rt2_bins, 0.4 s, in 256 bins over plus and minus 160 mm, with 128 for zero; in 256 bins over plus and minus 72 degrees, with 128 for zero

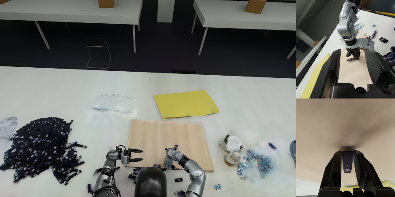R 369 -129 23, 33 -16 -93, 43 90 0, 17. L 284 72 177, 6 -100 0, -74 -5 -67, 37. Camera -101 22 1073, 68 4 -73, 8 -100 2

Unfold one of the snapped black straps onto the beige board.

0 128 128 128 128 128 128 255 128 128 128 128 128 128 136
